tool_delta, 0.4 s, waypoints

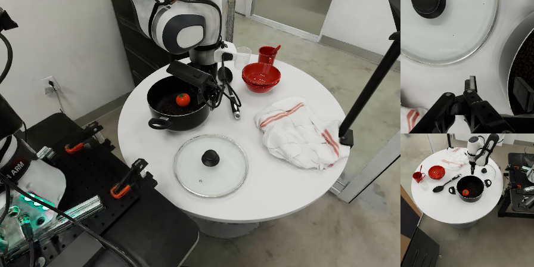R 3 506 572, 3 100 0, -75 2 66, 51. Camera 648, -3 76 65, 100 4 0

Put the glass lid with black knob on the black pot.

R610394545498502498519
